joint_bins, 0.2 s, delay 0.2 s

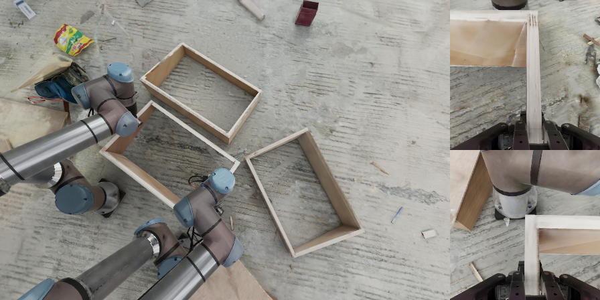R joints 72 -107 131 -88 -96 -14, 234 -207 150, -43 2 -90, 4 100 0, 19. L joints 78 -88 117 -94 -94 -7, 354 285 133, -42 2 -91, 5 100 0, 19. Camera 345 -234 1038, 16 10 -98, 54 -84 0

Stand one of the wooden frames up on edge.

140 104 140 112 134 145 0 137 113 136 107 130 142 0
